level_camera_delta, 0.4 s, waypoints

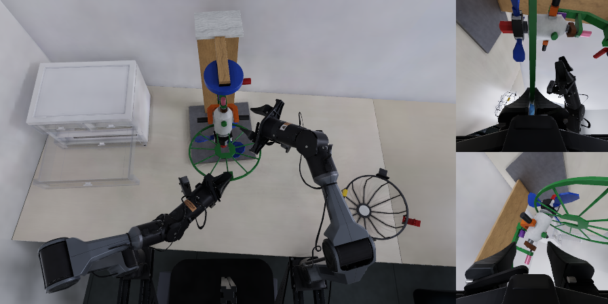R 79 740 397, -61 57 55, -47 30 -83, 59. L 11 810 245, 70 18 69, -1 -97 26, 5. Camera 1088, 2 93 37, 100 -2 0

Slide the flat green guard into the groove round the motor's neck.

R500501499500499500501 L499507524499500500495
